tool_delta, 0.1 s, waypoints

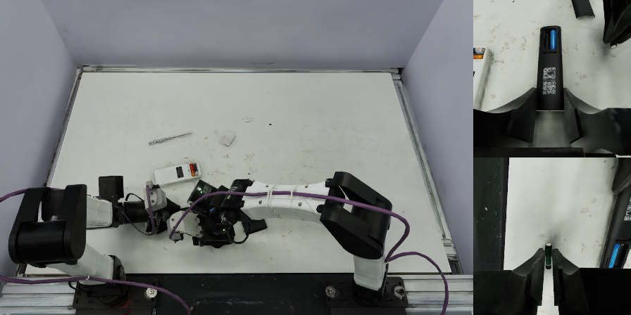R -54 906 287, -40 90 -15, -23 6 97, 9. L -162 920 368, 93 31 22, 23 -2 -97, 40. Camera 939, 0 86 51, 100 0 0

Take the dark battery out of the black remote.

R499513513493504500491 L498499499501498500460
